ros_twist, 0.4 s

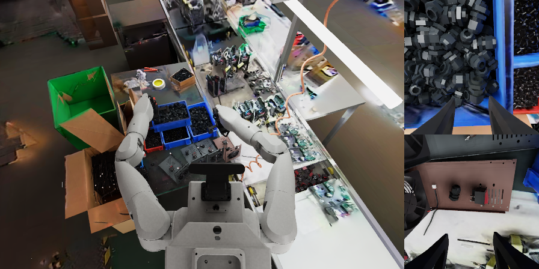R 708 -75 143, -11 -20 -97, 91 38 -18, 49. L 800 386 176, 8 -10 -99, -99 -15 -6, 37. Camera -175 23 1475, 55 3 -84, 3 -100 -2

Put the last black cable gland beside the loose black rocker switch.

right_twist: {linear: {x: 0.000, y: 0.000, z: 0.000}, angular: {x: 0.00, y: 0.00, z: 0.00}}
right_gripper: {position: 0.050}
left_twist: {linear: {x: 0.004, y: -0.007, z: -0.036}, angular: {x: 0.00, y: 0.00, z: 0.00}}
left_gripper: {position: 0.037}
